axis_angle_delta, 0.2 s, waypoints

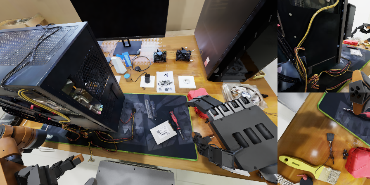R 403 -289 87, 17 24 -95, -97 18 -13, 97, tips -95 -63 158, -137 -164 151, -114 -186 148, -37 -90 43, -19 -109 35. L 224 106 130, 69 -52 -51, -15 -79 60, 95, tips -95 64 157, -135 163 150, -112 185 148, -37 91 43, -19 109 35. Camera 283 -124 499, 51 17 -84, 12 -98 -12

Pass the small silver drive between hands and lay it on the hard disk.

right position: -0.4 2.8 -0.4; rotation: -0.48 0.14 0.86 10.5; gripper: 9.6; thumb: 0.0 0.1 0.0; index: 0.0 0.0 0.0; middle: 0.0 0.0 0.0; ring: 0.0 0.0 -0.1; little: 0.0 0.0 -0.1
left position: -1.6 -6.5 -0.3; rotation: 0.72 -0.13 0.69 5.0; gripper: 9.5; thumb: 0.1 -0.1 0.0; index: 0.0 0.0 0.0; middle: 0.0 0.0 0.0; ring: -0.1 0.0 -0.1; little: 0.0 0.0 -0.1
